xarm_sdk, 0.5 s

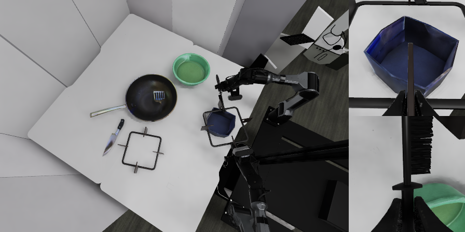R 375 -221 198, 32 -2 -95, 70 68 22, 11. L 179 39 204, 53 -61 -59, -75 -66 1, 4. Camera 375 299 1095, 16 -26 -95, -86 -51 0
right.set_servo_cartesian([374.8, -221.2, 197.8, 167.0, 13.5, 131.0])
right.set_gripper_position(90)
left.set_servo_cartesian([178.7, 38.6, 203.9, 179.0, -53.9, -48.0])
left.set_gripper_position(34)

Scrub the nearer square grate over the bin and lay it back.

right.set_servo_cartesian([379.1, -194.0, 197.8, 167.5, 13.1, 130.9])
right.set_gripper_position(0)
left.set_servo_cartesian([179.2, 39.2, 205.4, 179.2, -53.9, -48.2])
left.set_gripper_position(0)
